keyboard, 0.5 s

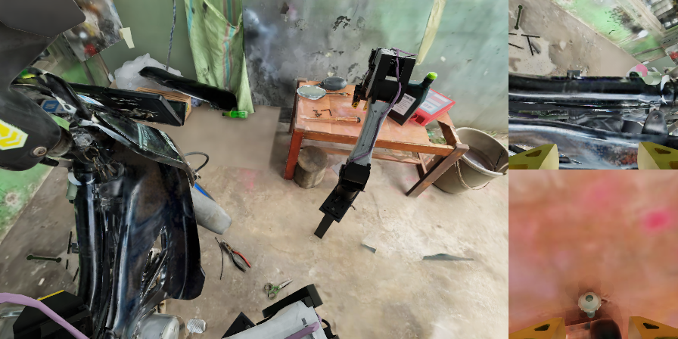R 476 706 851, 1 100 5, 95 0 -30, 31. L -266 367 20, -71 45 53, 3 -74 67, 39. Camera 1151, 0 81 58, 100 0 0

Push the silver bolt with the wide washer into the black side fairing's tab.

R> f1 s1 l1 x1
